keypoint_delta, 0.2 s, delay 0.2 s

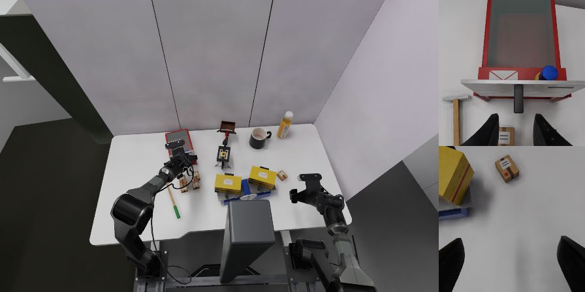R 342 894 355, -5 86 51, 100 1 7, 82. L -178 914 524, -16 83 54, 96 0 28, 29. Camera 1072, 0 84 55, 100 0 0

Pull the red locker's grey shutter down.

R500500500499500500499500500 L501495502496499500505500502
